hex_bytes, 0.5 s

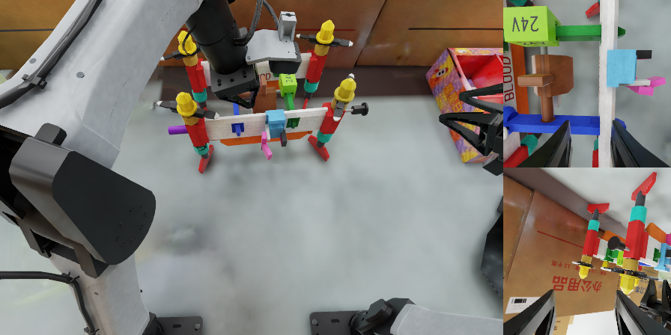R 328 315 254, -50 53 69, -71 21 -67, 49. L -8 343 310, 29 95 10, 13 6 -99, 34. Camera 553, 0 90 43, 100 0 0

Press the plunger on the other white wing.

8008008008008008007CA7FA8017FE7F77F5802A5E
